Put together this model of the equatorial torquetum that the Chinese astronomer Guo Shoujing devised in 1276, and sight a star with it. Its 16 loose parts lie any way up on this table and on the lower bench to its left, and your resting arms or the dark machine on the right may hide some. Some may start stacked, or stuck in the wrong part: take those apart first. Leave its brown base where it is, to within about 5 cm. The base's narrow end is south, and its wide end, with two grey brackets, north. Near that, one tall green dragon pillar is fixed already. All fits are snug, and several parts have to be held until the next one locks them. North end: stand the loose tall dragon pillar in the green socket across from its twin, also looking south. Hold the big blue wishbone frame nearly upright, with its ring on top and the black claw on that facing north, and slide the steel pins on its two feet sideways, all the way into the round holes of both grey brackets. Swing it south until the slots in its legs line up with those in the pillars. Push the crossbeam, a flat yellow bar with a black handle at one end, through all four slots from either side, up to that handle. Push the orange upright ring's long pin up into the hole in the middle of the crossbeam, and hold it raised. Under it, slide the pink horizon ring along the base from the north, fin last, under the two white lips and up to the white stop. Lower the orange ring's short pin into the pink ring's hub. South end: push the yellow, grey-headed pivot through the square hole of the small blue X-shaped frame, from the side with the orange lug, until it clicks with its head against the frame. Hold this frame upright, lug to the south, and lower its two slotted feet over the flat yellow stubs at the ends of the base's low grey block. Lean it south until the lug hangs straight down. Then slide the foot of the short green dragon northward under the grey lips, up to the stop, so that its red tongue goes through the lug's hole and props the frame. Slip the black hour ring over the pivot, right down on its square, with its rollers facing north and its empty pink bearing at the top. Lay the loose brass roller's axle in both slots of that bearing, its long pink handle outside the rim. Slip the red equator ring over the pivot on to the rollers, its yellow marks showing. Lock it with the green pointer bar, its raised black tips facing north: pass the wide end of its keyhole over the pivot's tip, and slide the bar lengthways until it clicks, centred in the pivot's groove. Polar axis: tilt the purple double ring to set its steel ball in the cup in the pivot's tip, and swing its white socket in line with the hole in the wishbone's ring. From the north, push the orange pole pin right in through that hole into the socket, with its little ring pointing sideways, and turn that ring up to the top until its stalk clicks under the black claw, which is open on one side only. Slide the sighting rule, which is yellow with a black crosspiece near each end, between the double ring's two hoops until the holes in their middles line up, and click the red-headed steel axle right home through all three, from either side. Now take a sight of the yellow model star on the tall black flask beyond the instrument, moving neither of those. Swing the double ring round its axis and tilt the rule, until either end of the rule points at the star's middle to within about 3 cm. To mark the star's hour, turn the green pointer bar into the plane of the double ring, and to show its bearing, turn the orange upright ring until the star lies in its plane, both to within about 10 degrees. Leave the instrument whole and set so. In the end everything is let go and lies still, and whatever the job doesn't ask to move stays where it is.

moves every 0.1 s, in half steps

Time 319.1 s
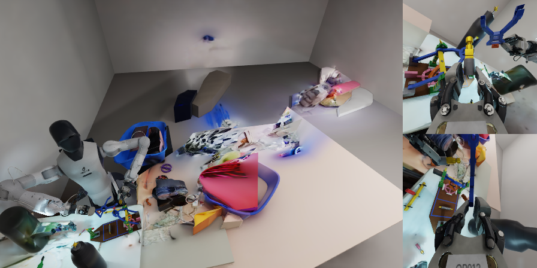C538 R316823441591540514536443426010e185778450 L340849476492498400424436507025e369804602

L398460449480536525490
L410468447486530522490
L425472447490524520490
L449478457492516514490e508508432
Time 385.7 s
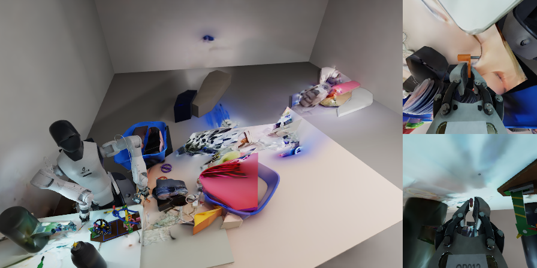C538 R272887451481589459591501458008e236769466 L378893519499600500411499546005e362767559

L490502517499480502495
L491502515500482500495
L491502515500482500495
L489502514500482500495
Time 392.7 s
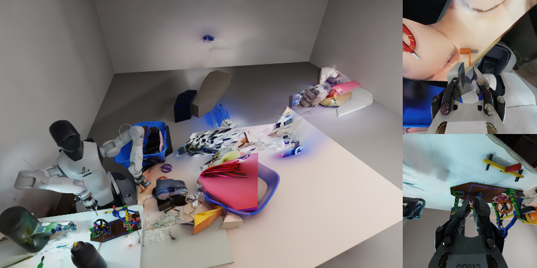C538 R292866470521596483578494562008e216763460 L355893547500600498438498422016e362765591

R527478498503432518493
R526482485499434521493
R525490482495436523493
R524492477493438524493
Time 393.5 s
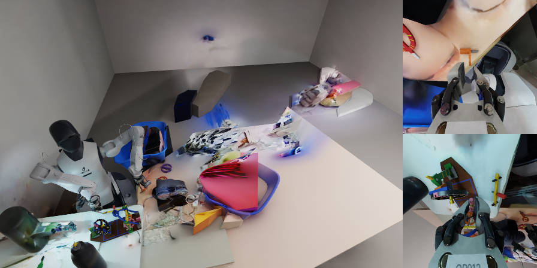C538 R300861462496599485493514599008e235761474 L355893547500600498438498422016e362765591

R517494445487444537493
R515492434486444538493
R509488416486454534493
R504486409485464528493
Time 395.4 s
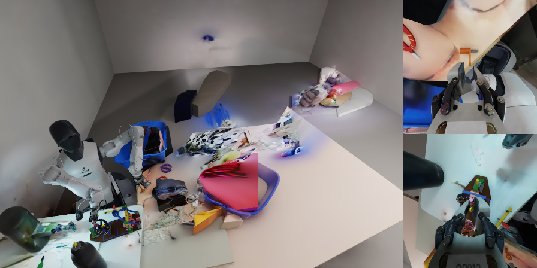C538 R301857438475589463446519582008e248771476 L355893547500600498438498422016e362765591

R490500494
R490500494501502498493
R493500493
R494502494
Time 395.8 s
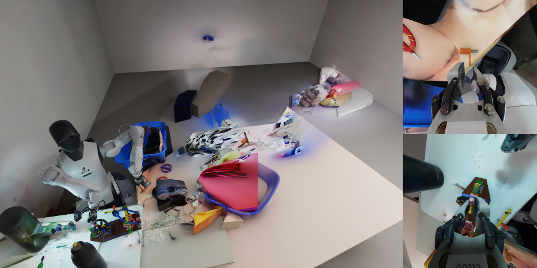C538 R299857437474589463446518582008e247771475 L355893547500600498438498422016e362765591

R495504497
R497504498
R498504499
R500506500
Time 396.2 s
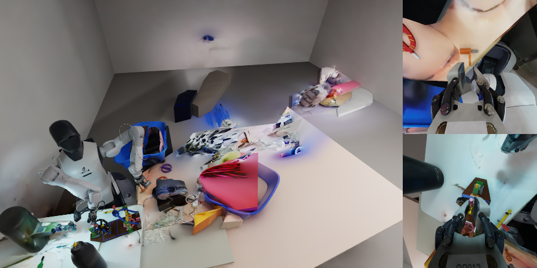C538 R299858437475589463446519582008e246770475 L355893547500600498438498422016e362765591

R500506500
R502508501
R498508499
R496508500e496506488
R494506499e493504489
R496504500
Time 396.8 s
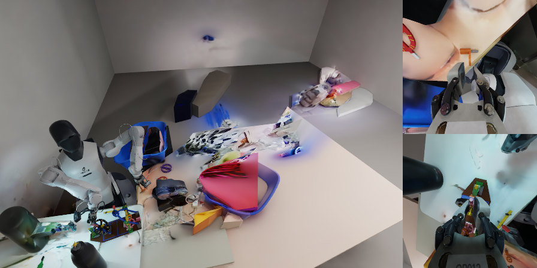C538 R298859437475589463447519582008e246771473 L355893547500600498438498422016e362765591

hold
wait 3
R500502500500500500514
R500500500500500500513
R500500500500500500510
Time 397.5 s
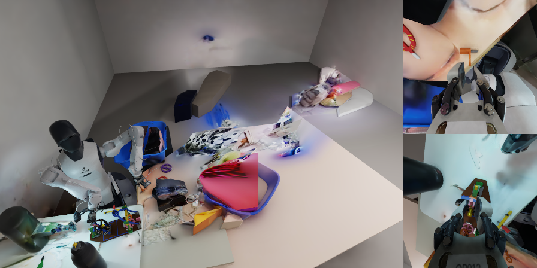C538 R298859437475589463446519582018e246771473 L355893547500600498438498422016e362765591

hold
hold
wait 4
R505484508
R511470513
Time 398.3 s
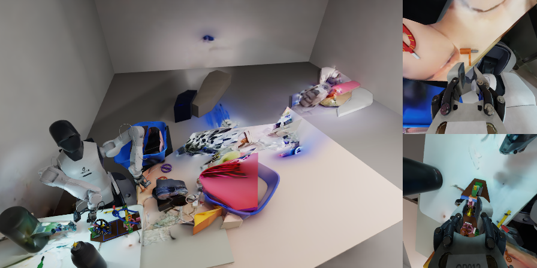C538 R297859437474589464447518583019e246771473 L355893547500600498438498422016e362765591

R517454518
R519450519
R517456515
R513468513
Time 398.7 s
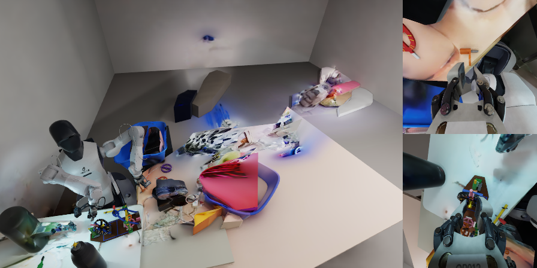C538 R300850441474589463447518583019e246768476 L355893547500600498438498422016e362765591

R507482507
R505492503e502492513
R503496499e503494511
R502496497
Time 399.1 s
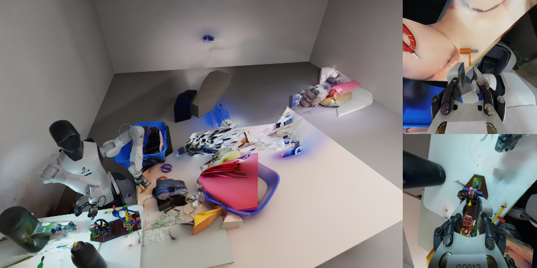C538 R301848441474589463446518582019e246767478 L355893547500600498438498422016e362765591

hold
hold
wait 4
R478490486502506497528 L502496508502514501536
R454482472501512494527 L506492518503528502536
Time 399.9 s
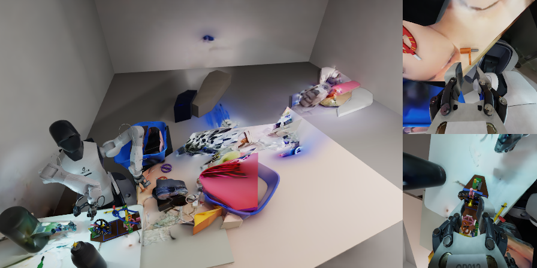C538 R299847440475590465449519584035e243766477 L355892548499600498432498427037e361764590

R424466449502524492518 L509488527503544502524
R406460443502530492500 L512486533504554500506
R407458445504548486500e440456503 L514490542504560500500
R416462458506562483500e451462512 L516496547504562500500
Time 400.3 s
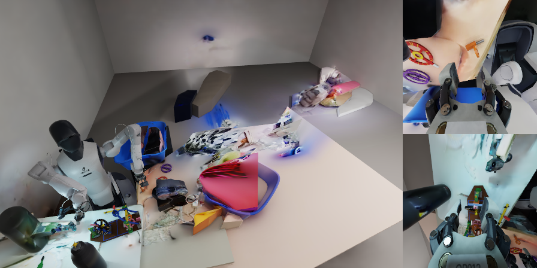C538 R285841432475593474469518593045e232759474 L358890554498600500411498455052e357757585

R434466462503568480500 L518502555504562500500
R448476473504568482500 L519508556503562499500e486480466
R464484485504568482500 L520514559504562498500e492488463
R470488488504568482500e487488511 L520518566504564498500
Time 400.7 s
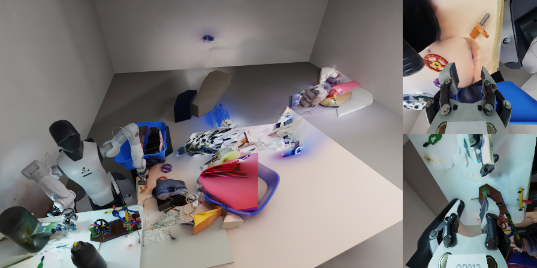C538 R275836427479597488520516597045e225756473 L364891565500600502400500501052e355753580

R476490493503568483500e493488515 L520520566504564498500
R476492485501570487500 L524522568504560498500
R482498491504568486500 L525522562504562498500
R483498490502568485500 L526522561505562496500e515520467
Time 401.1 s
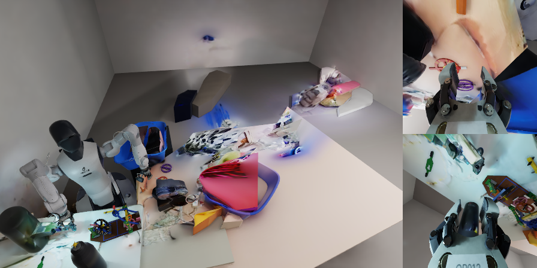C538 R272835426490599500570507571045e222754475 L371896577504600502415502553052e357755575

R484502488501570487500e486490508 L527522556505562496500e516522463
R482506487501570487500e488490509 L526520553506562494500
R479510480499570490500 L528518546506562494500
R479512478499568490500 L528516538506564494500
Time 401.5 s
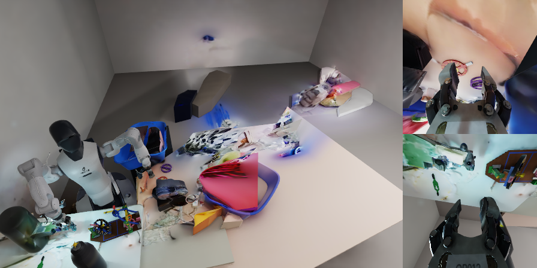C538 R271835423499600503594500534045e219752475 L377899584509600502443504582052e359759570

R480516471496568491500 L531512530507562493500
R479520469496570491500 L529510525509560494500
R478526463495570492500 L525508517508552495500
R477530458493568493500 L522506514506544494500
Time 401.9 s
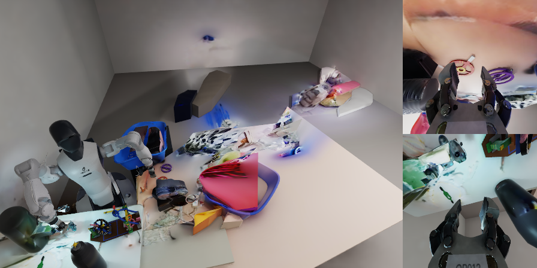C538 R269839415508600497598492484045e215752474 L384901587514599501484502599052e362764563

R477538449490568496500e534506506 L514504511505532496500
R474544442489568498500e558510512 L508504510504522498500
R469552425484568504500 L506502506503510499500
R467558416482568503500 L502502504
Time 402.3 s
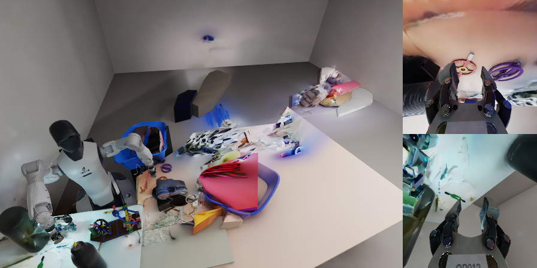C538 R265847400507598482574483435045e225756474 L386901588517599500501499600052e362766561

R466570409479564504500
R463576400475562506500
R457582398476554509500
R452584398477544511500
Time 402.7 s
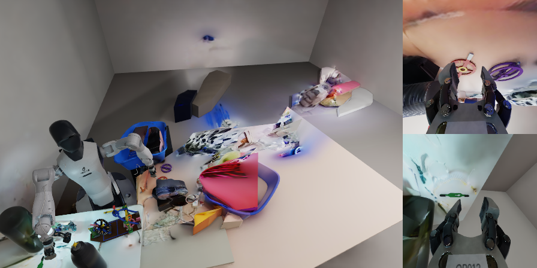C538 R259861379493593465542470414045e237768468 L386901588517599501501499600052e362766560

R440586407479522515500e505578435
R435588415481504519500e489576434
R427584439488476523500
R423576458496452530500
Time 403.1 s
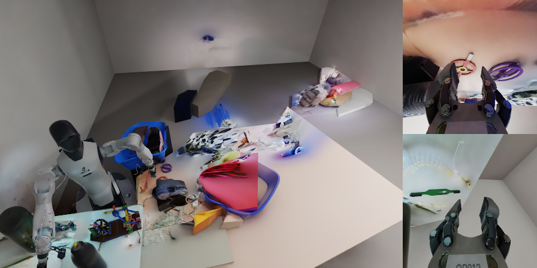C538 R247876363483585451553465422045e237781458 L386901588517599501501499600052e362767560

R415560481505444531500
R422548497507442530500
R432538508510440530500
R436534513513438529500e483500490
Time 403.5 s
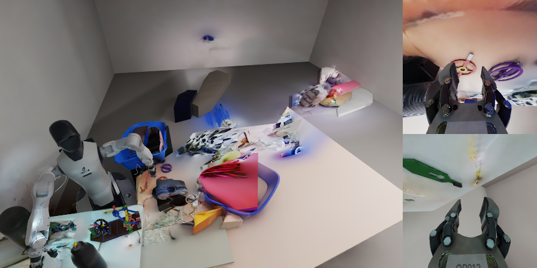C538 R233884362488584447587483454045e236783456 L386901588517599501501499600052e362767560

R446528516512446526500e485500491
R456524518510452522500
R479518520507464516500
R486516522507476511500
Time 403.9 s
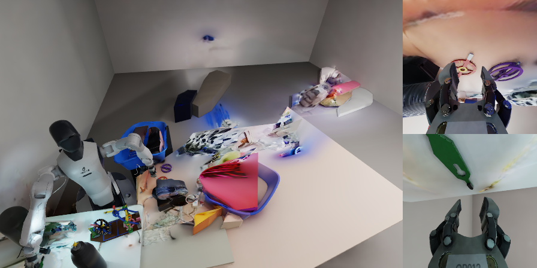C538 R227888365493585448599498483045e234783455 L386901588517599501501499600052e362767560

R496512514506488506500
R496508507
R497506505
R498504503
R498504503
R498504503
R498504503
R498504503
R498504503
R499502502
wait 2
R498516492 L502520501
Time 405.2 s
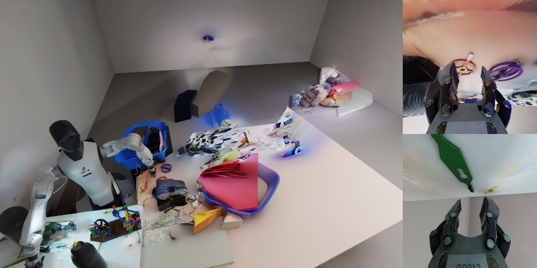C538 R226889366493586450599500487045e235784455 L386902588517599501501499600052e363767561

R496530484 L505540503501502498500
R495542478499500502500 L505544503
R496544476 L504540500
R498538480 L505534499
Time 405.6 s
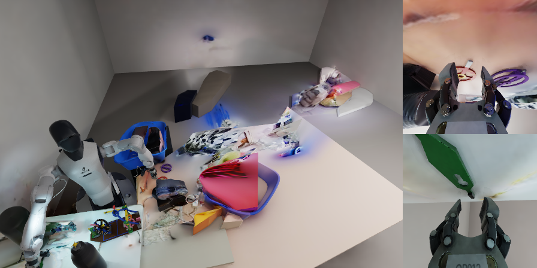C538 R225896362492586449599501487045e233791451 L387910588517599501501498600052e367774563

R500530484e476524481 L505532499
R501518491e476510485 L504520500
R505510496 L503510499
R504504498499500497460 L503504499500502500460
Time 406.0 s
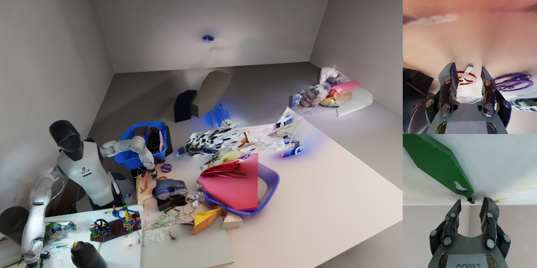C538 R225899360492586449599501487040e230793449 L388913588517599501502499600047e368777564

R503504499498500499460 L501502498498502499460
R500500500500500500466 L500500500500500500460
R500500500500500500485 L500500500500500500477
R500500500500500500491 L503500499500500500489
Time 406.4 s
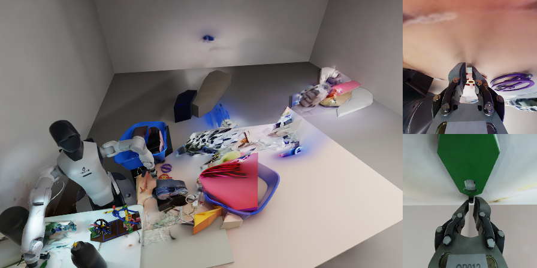C538 R225899360492586449599501487010e230794449 L388913588517598501502499600011e368777564

R500500500500500500491 L503500499500500500489
R500500500500500500491 L501500498500500500489
hold
hold
R500488500 L500486500
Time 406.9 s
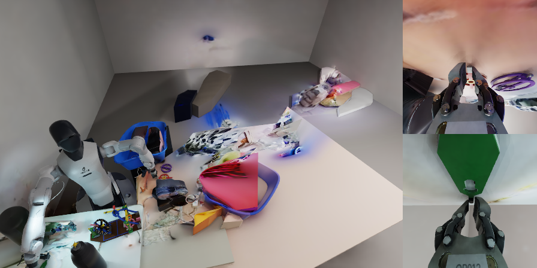C538 R225899360492586449599501487010e230793449 L388913588517598501502499600011e368777564

R500474500 L500474500
R501462498 L501464498
R501458498 L501462498
R500462500 L503462499
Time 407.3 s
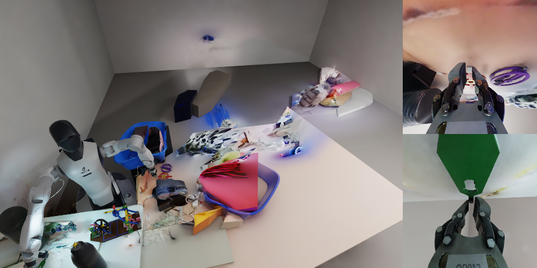C538 R225893360492586449599501487010e230789450 L388907588517599501502499600011e366772562

R498466499e485470505 L503464499
R498480499e486480501 L503478499
R504492500 L503492499
R503500502
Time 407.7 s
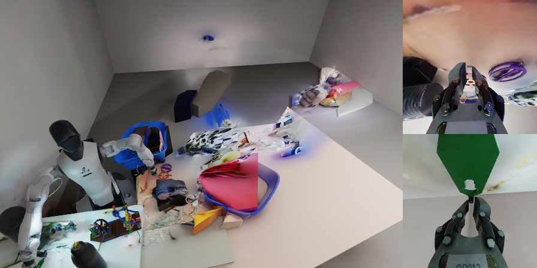C538 R224890360492586449599502487010e229786451 L388904588517598501502498600011e363768561

hold
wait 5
R522482506495504492491 L480484490507496504490
R542464512491508488491 L460470480514492511490
R563436520481516477491 L437454454525486525490
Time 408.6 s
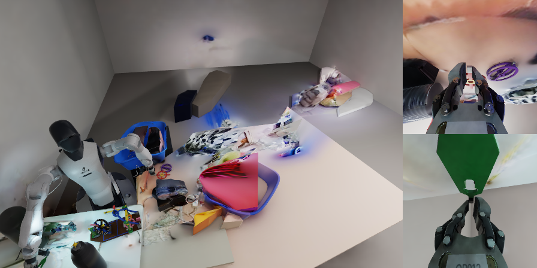C538 R230885361495583445598493482010e229781454 L383900587510599511496490599011e359764556

R570420524473524467491 L425444438534480533490
R563414531468530457491 L423440415529484534490
R553416532465534453491 L422442410521486531490
R542420535467536454491 L422448405510492525490
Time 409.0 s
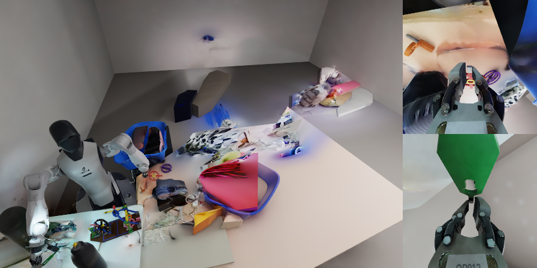C538 R241867365503567426584458466010e228767462 L366889573484594529487469594011e347755546

R542420535467534454491 L423454404504496521490
R540416538468534452491 L420458404494502517490
R539416540471534452491 L421460403489508514490
R545408546476536450491 L418462403484512511490
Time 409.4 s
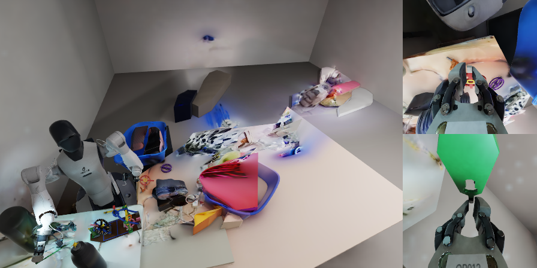C538 R247850372500548412553425460010e224759469 L350881553473593525492472596011e336748544

R548402553480538448491 L417466402479516511490
R551394562490534452491e454452545 L417468402476520509490
R549394570500530453491e443452547 L418470401473522507490
R545402584517524461491 L419472399468524506490
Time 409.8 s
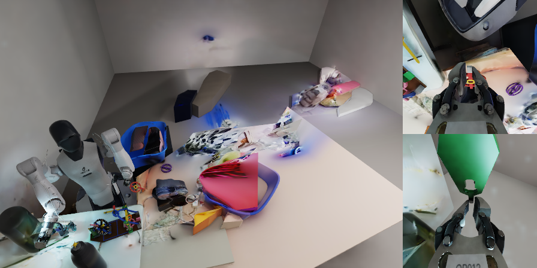C538 R255830385492546412515413453010e216750478 L334875533470595512505489599011e328742547

R540412595530518469491 L421472400466526505490
R524442611537510482491 L425474396465528504490e474486508
R509468620540506492491 L427474392464530506490e483494501
R490506628542502504491 L434478389460532508490
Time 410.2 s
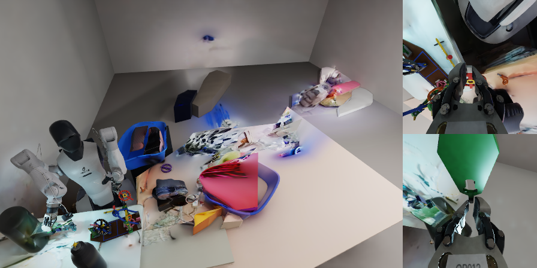C538 R257822407489570429502429429010e203744488 L320870511467594493524515596011e325740549

R483522623539498510491 L440480384457532509490
R473540622537494516491 L452486379453534511490
R471548616535494519491 L464488375449534514490
R468556614533492523491 L489498376448534515490
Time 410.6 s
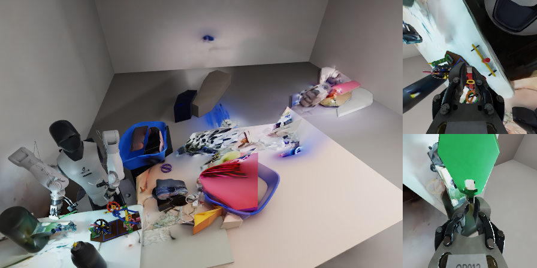C538 R252831431481585450510451413010e198742491 L311867485455585471544549575011e331745544

R467560611532490524491e499502490 L507506378447534517490
R468560595526492523491e510504487 L514512389455528517490
R473562582522492521491 L512516400462522512490
R478552559517494518491 L501512426477514507490
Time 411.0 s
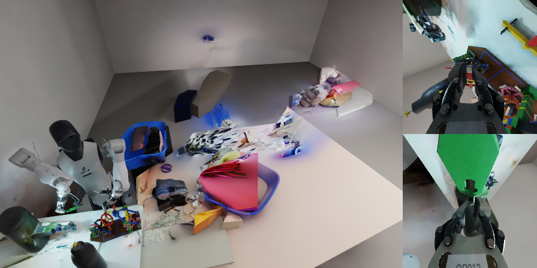C538 R246842449471589464521469407010e200743489 L312868463441569458550572548011e340757535

R484540542513494513491 L492510448490506505490
R487532529510496511491 L491504473496504502490
R488530528508496510491 L495502490
R491530527508496510491
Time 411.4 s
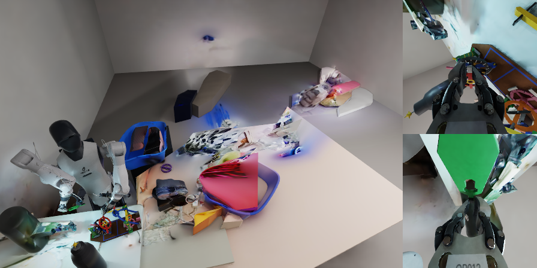C538 R243849455465588469525477406009e204744487 L312868458439567457550574544011e341761532

R491530527507496507491e528502501 L497502501
R489536529508496510491e534504498
R485542528509496512491
R483570532512496515491
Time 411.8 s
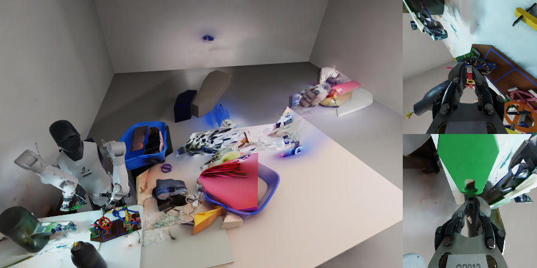C538 R242857460460588473529484406009e212746485 L311868458439567457550574544011e341761532

R481592535516494517491
R479616522515494518491
R481630507513494517491
R486624496511496513491
